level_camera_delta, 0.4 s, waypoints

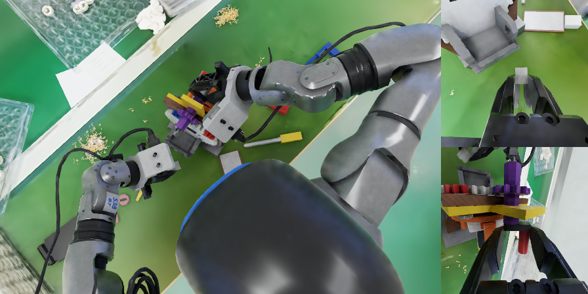R -34 575 210, -71 68 16, -61 -72 34, 34. L -107 723 95, 59 78 21, 34 -1 -94, 17. Camera 765, 0 98 19, 100 0 0

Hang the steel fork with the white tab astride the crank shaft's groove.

R499500497498499500466 L499493505503499498483
